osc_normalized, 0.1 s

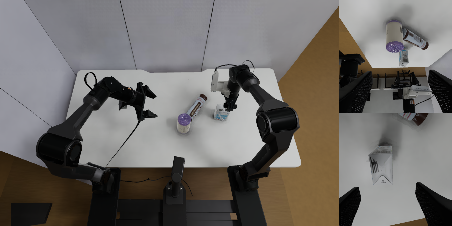R 329 -262 158, 0 -7 -100, 98 -19 1, 82. L 262 84 250, 6 -67 -74, 100 5 4, 84. Camera -151 12 992, 45 1 -89, -1 -100 -1

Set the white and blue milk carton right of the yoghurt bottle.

[0.000, -0.003, 0.000, 0.000, 0.000, 0.000, -0.64, 0.000, 0.000, 0.000, 0.000, 0.000, 0.000, -0.71]
